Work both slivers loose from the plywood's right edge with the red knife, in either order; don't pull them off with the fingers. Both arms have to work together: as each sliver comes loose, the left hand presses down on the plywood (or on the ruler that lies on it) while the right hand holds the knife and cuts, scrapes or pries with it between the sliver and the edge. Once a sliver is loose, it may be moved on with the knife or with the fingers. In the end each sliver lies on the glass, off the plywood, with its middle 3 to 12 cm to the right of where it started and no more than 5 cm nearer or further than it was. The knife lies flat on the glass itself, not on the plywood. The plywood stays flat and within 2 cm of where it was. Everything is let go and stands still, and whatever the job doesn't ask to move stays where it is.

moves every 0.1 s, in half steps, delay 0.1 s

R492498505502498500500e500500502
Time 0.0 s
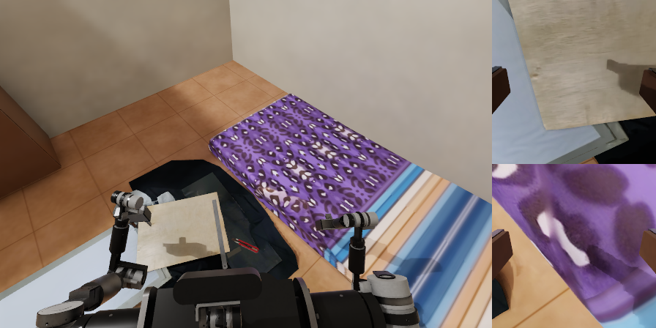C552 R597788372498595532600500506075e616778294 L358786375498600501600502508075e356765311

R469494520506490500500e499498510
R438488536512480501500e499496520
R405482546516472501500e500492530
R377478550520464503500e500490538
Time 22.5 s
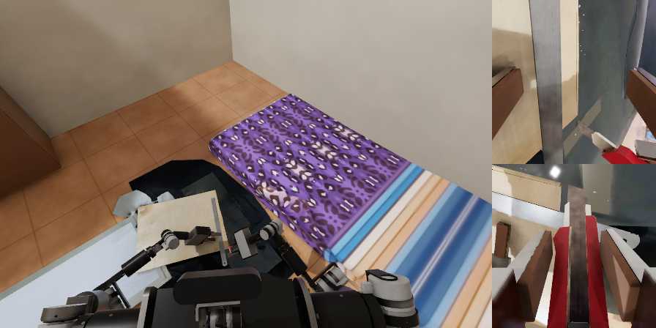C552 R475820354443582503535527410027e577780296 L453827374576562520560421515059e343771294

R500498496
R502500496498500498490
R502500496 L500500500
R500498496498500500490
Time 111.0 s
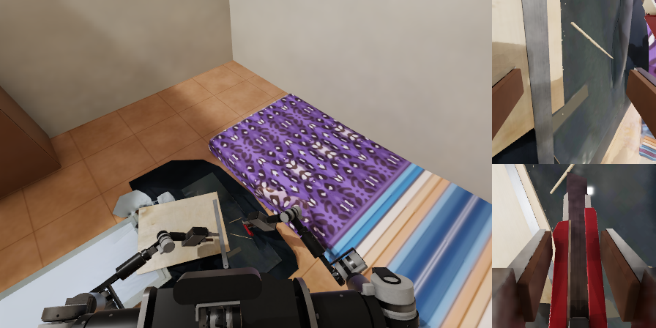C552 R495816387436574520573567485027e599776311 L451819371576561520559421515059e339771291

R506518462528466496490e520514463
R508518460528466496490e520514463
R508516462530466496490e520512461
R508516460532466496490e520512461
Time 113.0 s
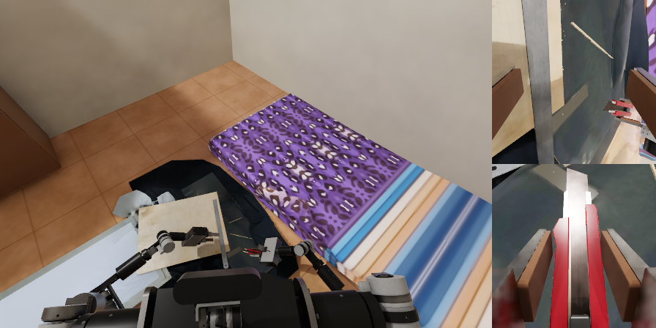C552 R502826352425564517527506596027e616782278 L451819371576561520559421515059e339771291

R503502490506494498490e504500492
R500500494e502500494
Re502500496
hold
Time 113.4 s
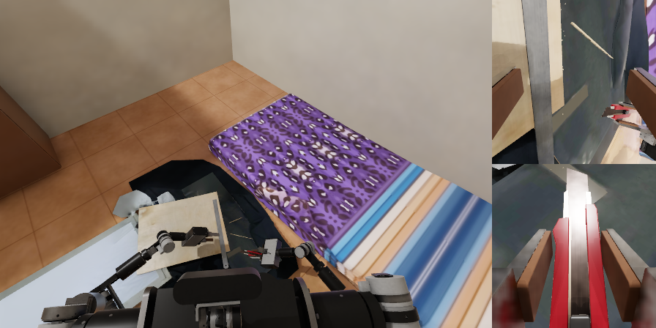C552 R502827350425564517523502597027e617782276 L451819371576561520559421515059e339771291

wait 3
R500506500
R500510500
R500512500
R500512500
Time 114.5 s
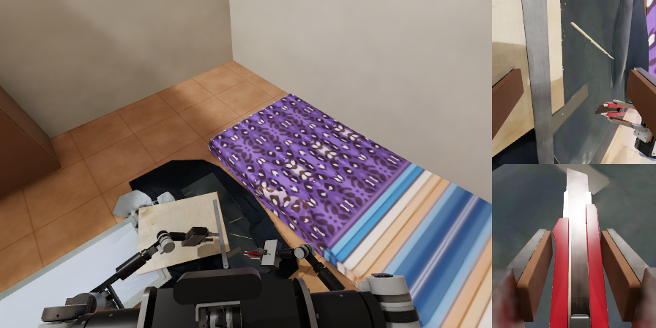C552 R502830350425564517524502597027e617782276 L451819371576561520559421515059e339771291

R500506500
R500506500
R500506500
R500506498
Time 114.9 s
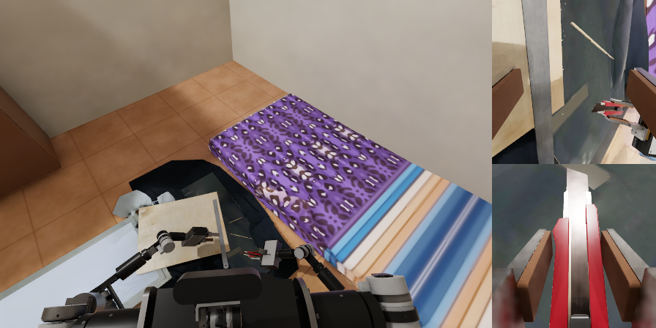C552 R502831350425564517524502597027e617783276 L451819371576561520559421515059e339771291

R498504498
R498504500
R500506500
hold
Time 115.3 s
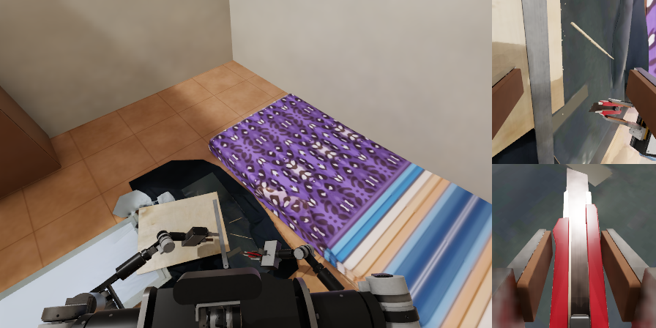C552 R502832350425564517524502597027e616783275 L451819371576561520559421515059e339771291

R500504500
R500504500
R500504500
R500504500
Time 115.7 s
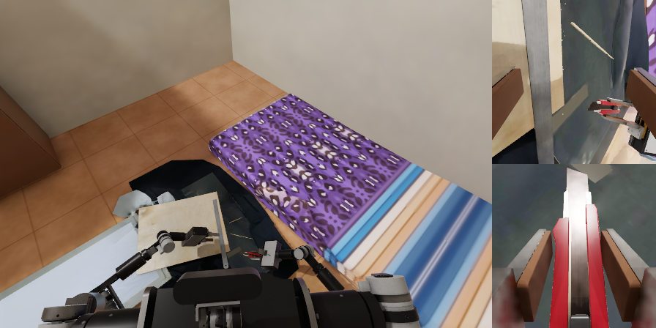C552 R502833350425564517524502597027e616783275 L451819371576561520559421515059e339771291

R500504498
R500504498500500500524
R500502500500500500524
R500500500500500500515
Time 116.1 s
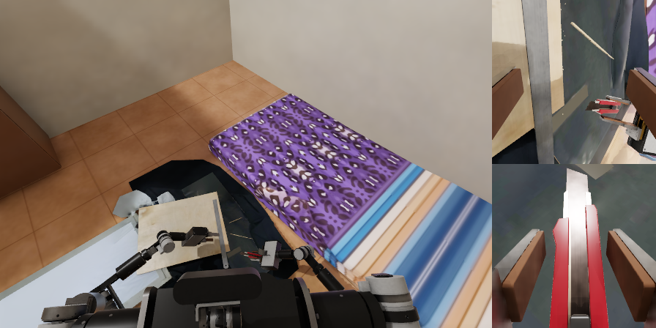C552 R502834350425564517524502597043e616783275 L451819371576561520559421515059e339771291

hold
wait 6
R496470500e496500502
R496406500500498500500e492500501
R506366500e490500501
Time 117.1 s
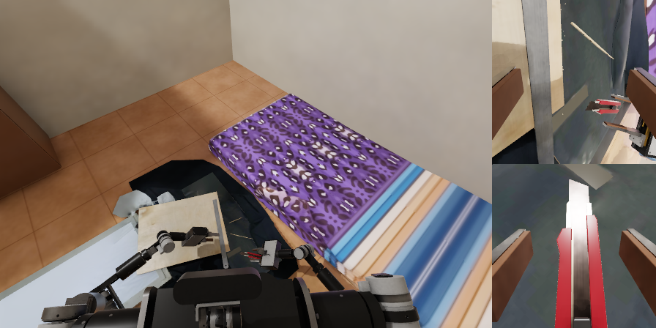C552 R502828349425564517523502597050e616783275 L451819371576561520559421515059e339771291

R512394503502502500500e492500501
R508454502e498500500
R502492500
hold
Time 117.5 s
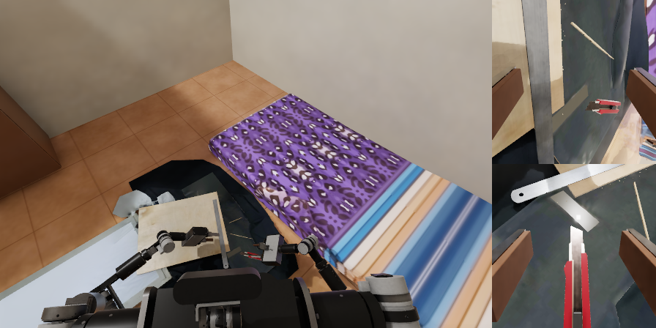C552 R503811350425564517523501597050e614783275 L451819371576561520559421515059e339771291

hold
hold
hold
hold
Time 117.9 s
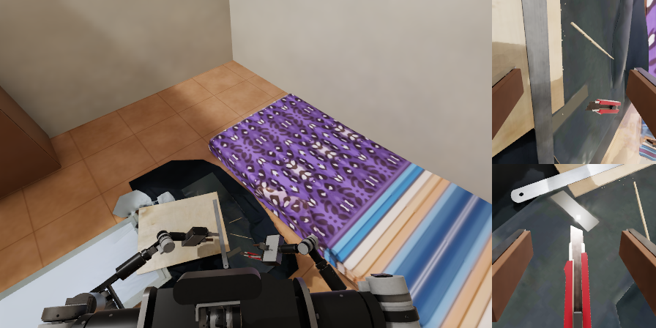C552 R503811349425564517523501597050e615783275 L451819371576561520559421515059e339771291

hold
hold
hold
hold
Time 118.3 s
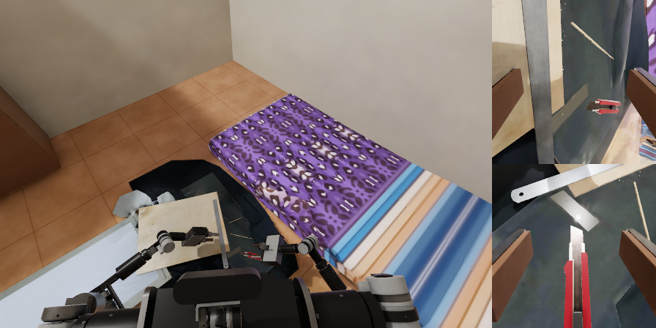C552 R503811349425564517523501597050e615783275 L451819371576561520559421515059e339771291

hold
hold
hold
hold
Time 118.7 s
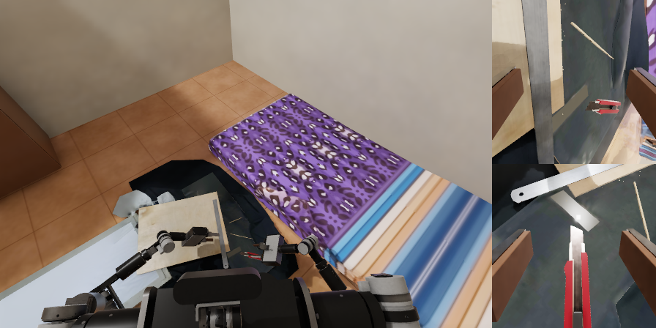C552 R503811349425564517523501597050e615783275 L451819371576561520559421515059e339771291

done
